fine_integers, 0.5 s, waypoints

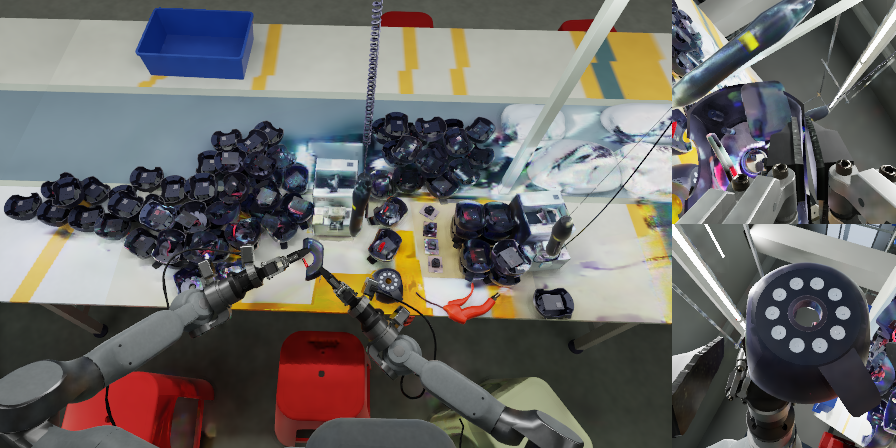R 487 94 184, 59 73 35, 43 8 -90, 100. L 506 120 233, 45 -89 12, -42 -9 90, 5. Camera 64 43 1148, 49 1 -87, 3 -100 0
48668,9408,18386,-12308,2416,-8405,9991,50616,12050,23273,14875,287,7298,478

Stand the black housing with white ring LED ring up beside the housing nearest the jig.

49182,10227,18560,-12270,2309,-8451,6176,50635,12091,23378,14876,284,7291,0
